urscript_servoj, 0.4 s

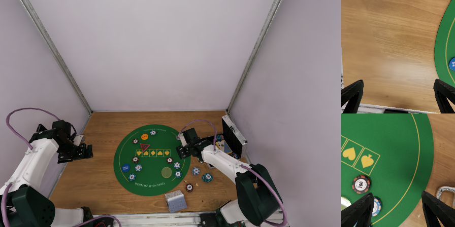R joints 25 87 54 -26 -1 -1, 334 -146 94, 47 23 -85, 44 -90 0, 59. L joints 17 83 73 -70 1 7, 267 384 159, 16 3 -99, 17 -99 0, 88. Camera -64 -50 817, 69 -3 -72, -3 -100 1
servoj([0.4415, 1.5167, 0.9417, -0.4460, -0.0129, -0.0231]) # right
rq_move(84) # right
servoj([0.3004, 1.4439, 1.2664, -1.2302, 0.0146, 0.1234]) # left
rq_move(0) # left

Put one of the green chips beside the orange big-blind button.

servoj([0.3579, 1.2808, 0.7535, -0.5063, -0.0552, -0.0985]) # right
rq_move(81) # right
